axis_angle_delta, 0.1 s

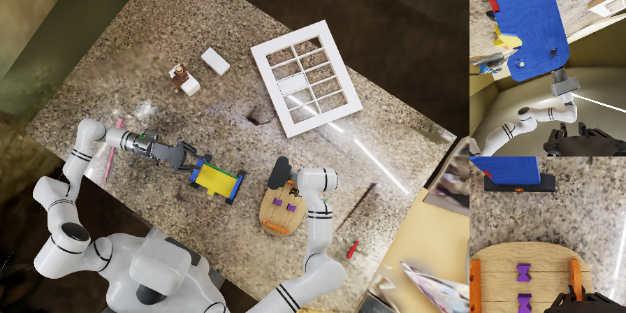R 422 -222 50, 0 0 -100, 99 10 0, 10. L 320 76 247, 19 -97 15, 93 22 29, 26. Camera 292 -54 1163, 10 5 -99, 48 -88 1

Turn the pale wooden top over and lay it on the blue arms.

right position: 1.0 0.7 3.6; rotation: 0.78 -0.59 -0.21 4.9; gripper: 0.0
left position: 0.3 1.0 -0.6; rotation: -0.33 0.52 0.78 3.9; gripper: 2.4
